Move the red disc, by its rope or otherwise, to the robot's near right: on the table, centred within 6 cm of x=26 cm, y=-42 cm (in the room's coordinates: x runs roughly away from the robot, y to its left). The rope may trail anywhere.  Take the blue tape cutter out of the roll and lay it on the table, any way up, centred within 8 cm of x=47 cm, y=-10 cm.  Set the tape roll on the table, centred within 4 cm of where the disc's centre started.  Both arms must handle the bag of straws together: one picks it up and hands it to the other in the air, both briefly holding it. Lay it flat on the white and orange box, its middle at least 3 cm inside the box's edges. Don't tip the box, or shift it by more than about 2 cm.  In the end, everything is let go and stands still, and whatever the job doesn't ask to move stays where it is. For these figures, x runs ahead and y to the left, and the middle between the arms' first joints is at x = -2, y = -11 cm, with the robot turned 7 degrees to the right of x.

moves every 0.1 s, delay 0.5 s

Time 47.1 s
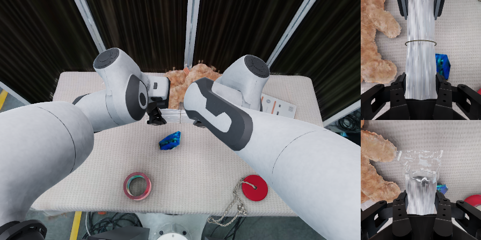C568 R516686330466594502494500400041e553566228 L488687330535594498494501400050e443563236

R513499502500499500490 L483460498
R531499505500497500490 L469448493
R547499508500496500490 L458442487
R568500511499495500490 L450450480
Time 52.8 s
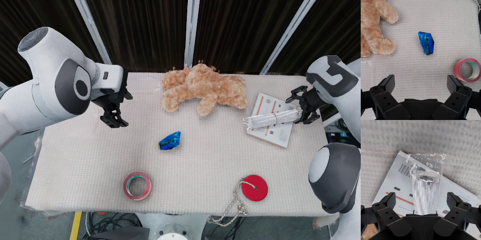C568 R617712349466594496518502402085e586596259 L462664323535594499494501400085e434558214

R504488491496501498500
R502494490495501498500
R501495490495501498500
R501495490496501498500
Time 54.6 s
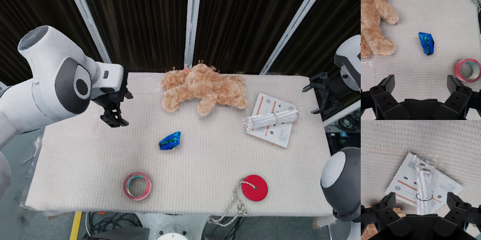C568 R623694350465593496520503402085e587593255 L462663323535594499494501400085e435558214

R501496493497501498500
R501496495
R500496496
R499497497
R499497497
R499497497
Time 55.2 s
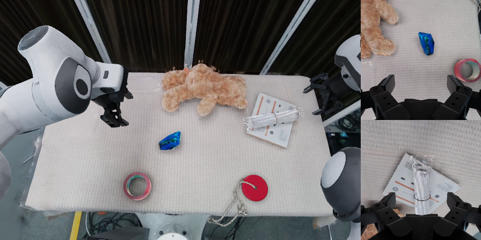C568 R624694348466594494519501402085e587592255 L462663323535594499494501400085e435558214

done
